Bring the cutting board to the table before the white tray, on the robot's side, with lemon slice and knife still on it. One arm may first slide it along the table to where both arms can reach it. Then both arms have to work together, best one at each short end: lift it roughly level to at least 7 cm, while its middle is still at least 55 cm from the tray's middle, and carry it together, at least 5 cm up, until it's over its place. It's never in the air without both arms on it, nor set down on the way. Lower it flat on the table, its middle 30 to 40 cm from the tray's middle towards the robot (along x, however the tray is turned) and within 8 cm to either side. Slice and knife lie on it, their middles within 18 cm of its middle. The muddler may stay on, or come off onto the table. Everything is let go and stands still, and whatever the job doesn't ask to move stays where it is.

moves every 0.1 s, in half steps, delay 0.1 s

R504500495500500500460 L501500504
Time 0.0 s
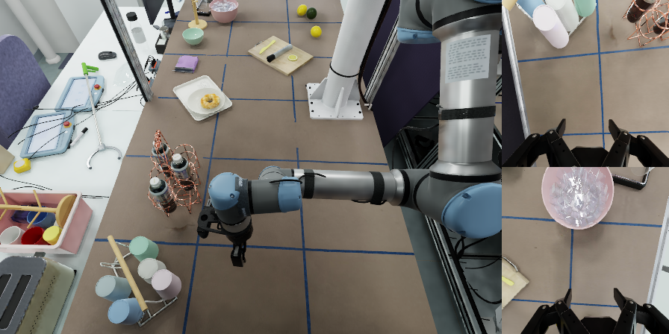C556 R510710753513599500496500600087 L494704316510599493515505599087

R506502487500498500460 L501500511
R520504462499496502460 L505498537500504500500
R535506438501492503490 L507498563502506501500
R555512400501486504460 L515498605502512501500
R572514372503482505460 L518496642502518501500
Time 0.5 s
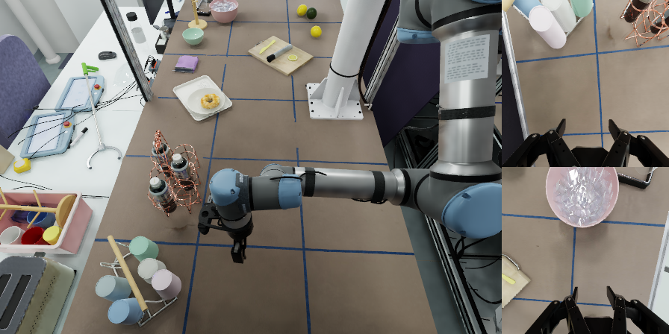C556 R513711748512599501494500600049 L494704321509599493516505599087

R587518347502476507460 L521496683504526501500
R596520331502472507460 L524496713504532499500
R602520325503466509460 L525496737506540500500
R603520321503464509469 L527496752506546500500
R605520322505460510484 L526498760508550501500
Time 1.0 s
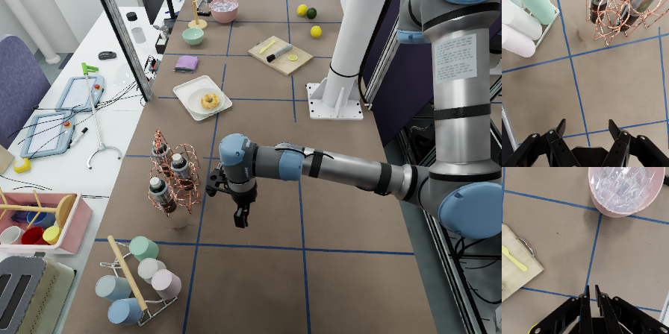C556 R526715725508600504480498598008 L497704351508599494531503595087

R605520322505460510492 L525498764508554502500
R604520325505458510495 L522498767508556502500
R603520327505458510500 L519500770508558502500
R602520331506460508500 L516500772508560502500
R599522334506460508500 L514502771508562502500
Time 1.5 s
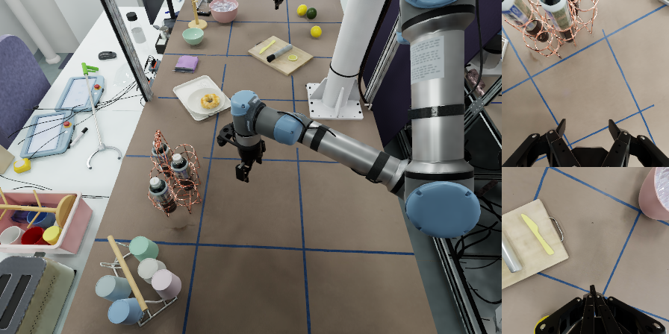C556 R542719698502600509459493591000 L500704390506600495557500582087

R598522338506462508500 L512504771508562502500
R597522340506464508500 L510504770508562502500
R597522342506464506500 L509506769507562504500
R599524341506466506500 L507506769505560504500
R602526339506468506500 L504506770505558504500
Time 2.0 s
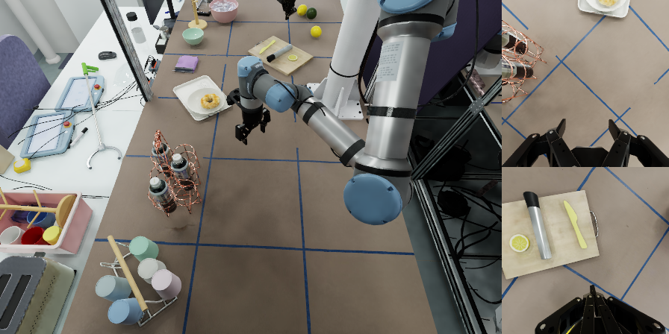C556 R556723675497599513443487581000 L501705430503600497580499560087

R605528336507470504500 L502508769505556504500
R607530335505472504500 L499510766503552503500
R611530330505474504500 L496512763503548503500
R614532328503482503500 L494512748503542503500
R614532328501488503500 L492512735503536503500
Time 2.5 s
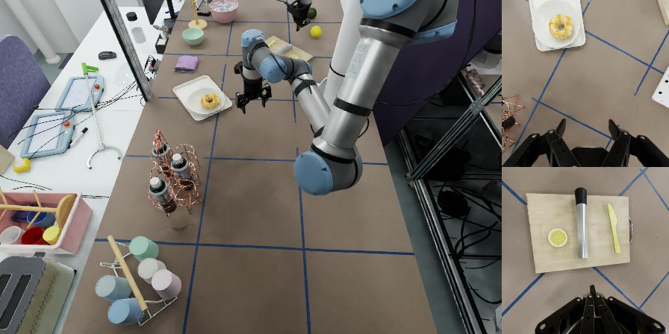C556 R572727650492598516432483571000 L500706470501600499593499536087

R604528344499494502500 L493510699501528503500
R594526362 L495508668502522501500
R571518395 L497506623502516501500
R552512424 L498504585500510500500
R532506453 L498502552500506500500
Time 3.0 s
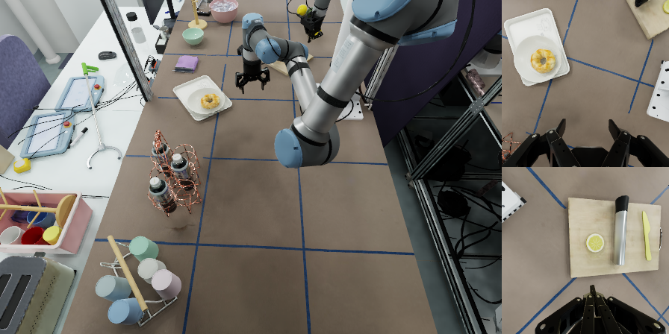C556 R586732630491598516430482569000 L499708496500600500597500524087

R519504473 L499500529
R509502484 L501500517
R505500491 L501500509
R502500494 L501500504
hold
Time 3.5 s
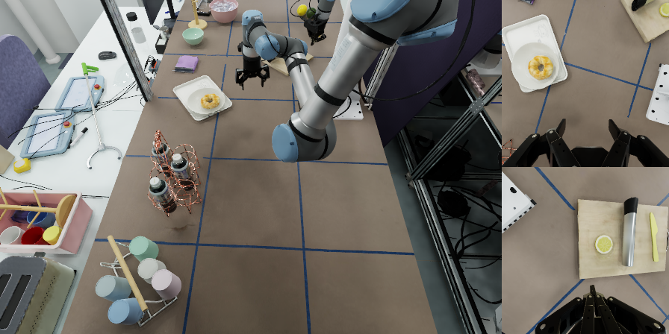C556 R588732626491598516430483569000 L499708499500600500597500523087

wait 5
R514516515
R528534530
R537562537
R537582541
R528592530
R517594520
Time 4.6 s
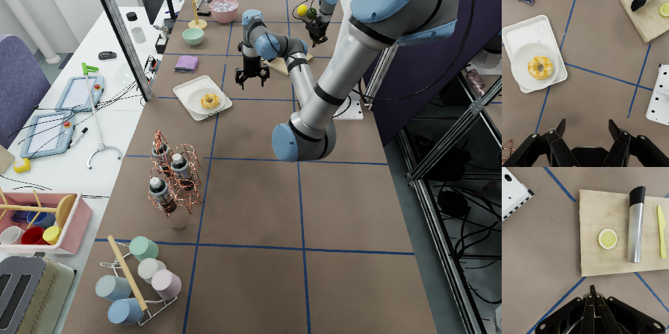C556 R592739630491598515430483569000 L499708500500600500597500522087

R504582508 L501500503
R497568497 L503502505
R490548493 L509504518
R488534490 L514508528500502500500
R486520485501502498500 L523512547
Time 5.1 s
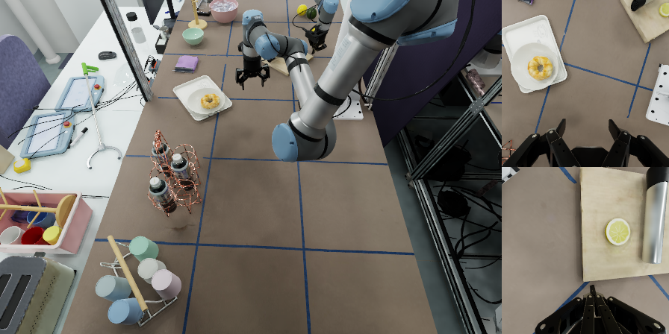C556 R592750630491598516430483569000 L500708500500600500597500522087

R486512483501504498500 L531516562500504500500
R483508476500508500500 L542522580500506500500
R481504469500510500500 L548526593500508500500
R474502458500514500500 L553530603500510500500
R470502449500518500500 L555532610500512500500
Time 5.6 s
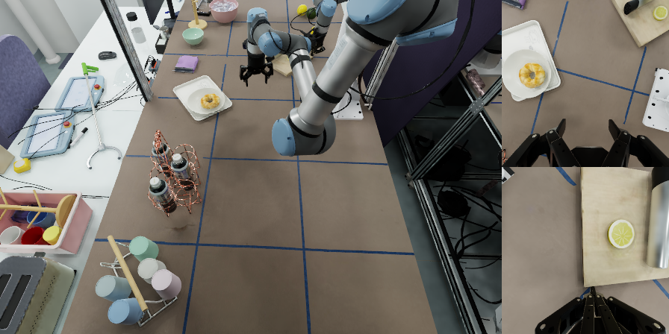C556 R590751627492598516432483572000 L505711511500600499598500520087

R466502443500520500500 L556534612502512501500
R463500440500520500500 L558536615502514501500
R465500447500518500500 L558538615502514501500
R467500454502516501500 L557538617500516500500
R477486474502512501500 L557540617500516500500
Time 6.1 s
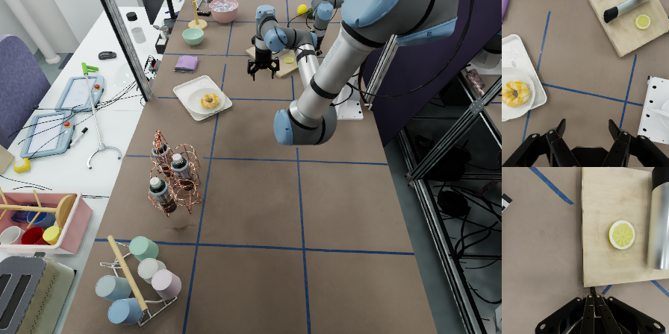C556 R585751618494598517439483578000 L513717528500600500599500513087

R484472491502508501500 L555542616500516500500
R473452533498496499540 L556544614500518500500
R457434568495486496540 L554546614500518500500
R436438603494472494540 L554548614500520500500
R419444623492464491540 L552548613500520500500
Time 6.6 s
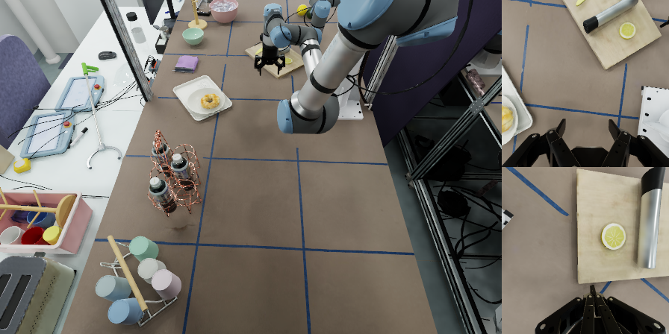C556 R581745621494599516439484577009 L522724544500600499600500504087

R405458633490456491540 L553552611500520500500
R397470639490454491540 L551554611502520501500
R392482640490452491540 L549556610502520501500
R389492643490452491540 L548558608502520501500
R388500641490452491540 L544562606500518500500
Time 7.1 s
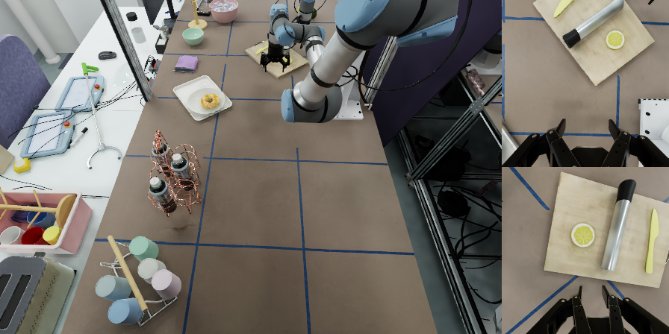C556 R566741641496599510422491562056 L529732561500600500600500494087

R384506639490450493531 L542564604500518500500
R383512637490450493517 L539564594500514500500
R380518634489450494508 L535562587500512500500
R386524621489454494505 L527554572500508500500
R391526606489458494500 L523546560
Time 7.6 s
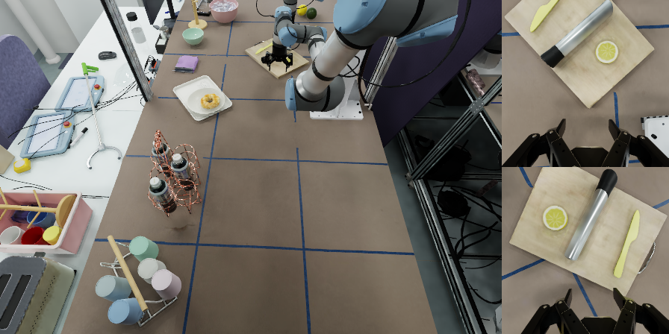C556 R548742661499600504409497541087 L535742575500600499599500486087

R414524580490468497500 L515534545
R436520557492476498500 L511522531
R459514535496486499500 L506514521
R477508520498492499500 L504506514
R488504511 L501502509
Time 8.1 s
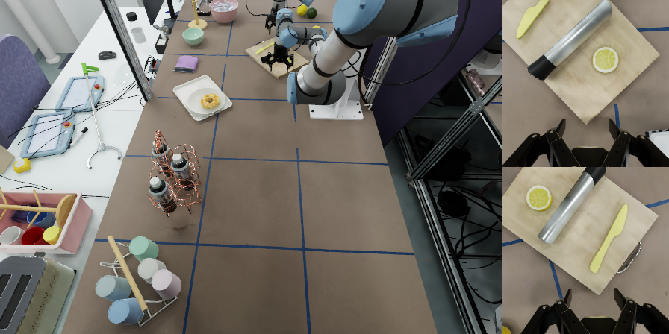C556 R537745670500600500404500528087 L537746580500600499599500485087

R494502506 L501500504
R497502503 L501498504
hold
hold
hold
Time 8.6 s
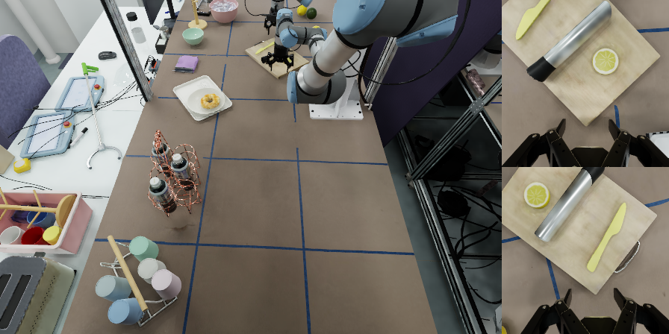C556 R537746671500600500404500527087 L537746580500600499599500485087

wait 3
R501510498 L499514497
R501522498 L499528497
R498538499500502500500 L499542497
R498550499 L499554497
R498550499 L499554497
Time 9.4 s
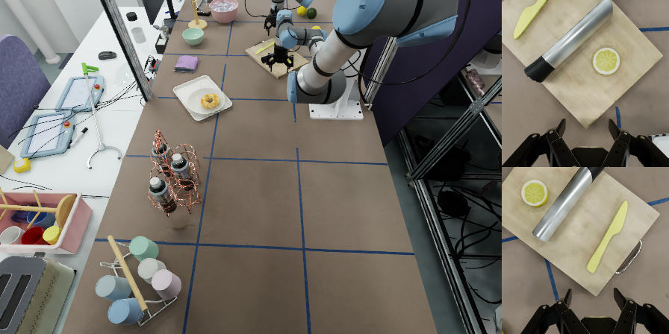C556 R537749671500600500404500527087 L537749581500600500599500485087

R499548497500504500500 L500550500
R498538493 L501540504
R497530491 L501530509
R498520487 L500520513
R497514484 L501514515
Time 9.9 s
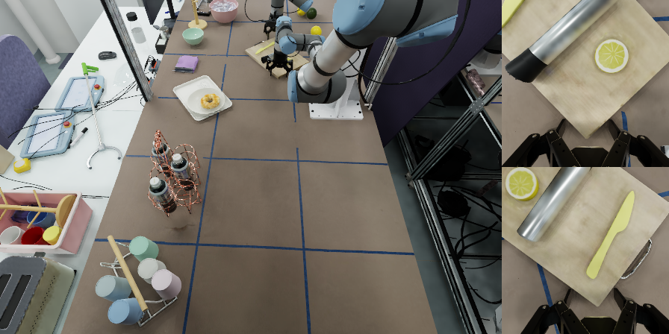C556 R536755670500600500404500529087 L537756581500600500599500485087

R497506484 L501506515
R497502484 L501500515
R497496489 L503496511
R497492489 L501492509
R497486489 L502488507
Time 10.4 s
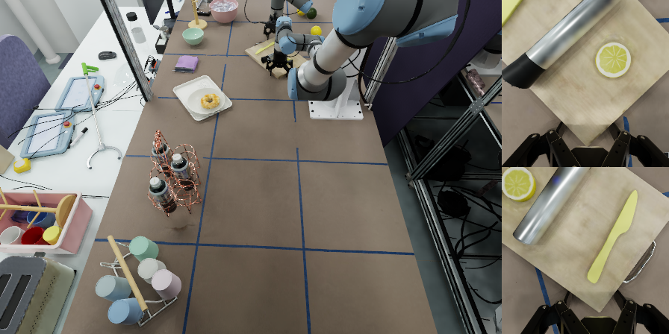C556 R536755669500600501404500529087 L537756583500600499599500485088

R497484489 L502484507
R499484491498498499484 L502482507502502501484
R498484493498498499484 L501480509502502501484
R500486494498498499484 L501480509503502499484
R499486491 L501484509
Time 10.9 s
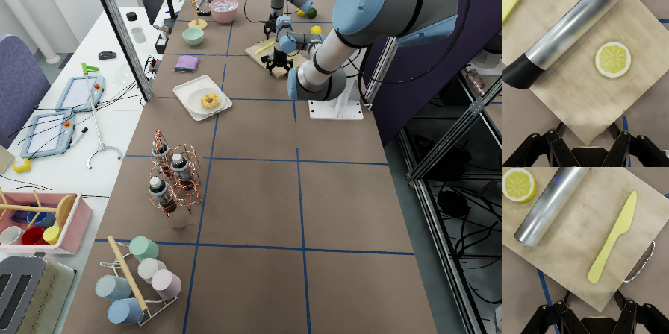C556 R536754669500600501404500529087 L537755583500600499599500484087

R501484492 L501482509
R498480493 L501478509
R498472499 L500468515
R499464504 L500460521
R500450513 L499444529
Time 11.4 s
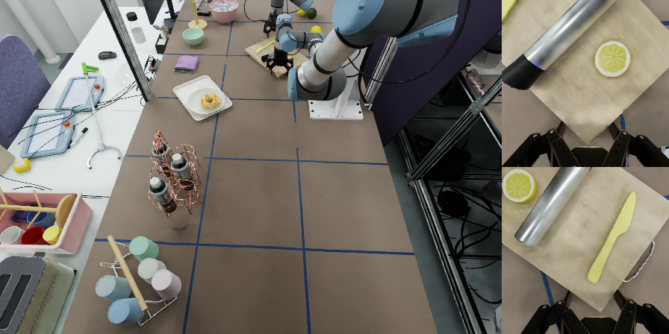C556 R536751669501600501404500529086 L537753583500600498599499484084

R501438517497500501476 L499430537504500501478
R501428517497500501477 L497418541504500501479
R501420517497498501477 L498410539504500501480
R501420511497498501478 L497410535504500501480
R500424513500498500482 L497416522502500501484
